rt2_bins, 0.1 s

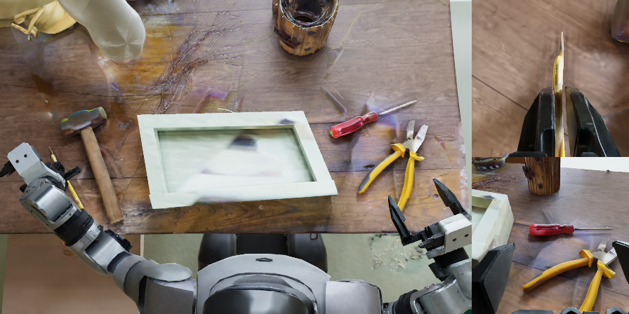R 169 -276 144, 89 35 -29, 36 -93 -1, 81. L 217 452 28, 45 29 -84, 55 -84 1, 8. Camera 145 -1 858, 12 6 -99, 2 -100 -6

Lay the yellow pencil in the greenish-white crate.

0 128 128 128 128 128 128 0 128 128 132 128 128 128 255
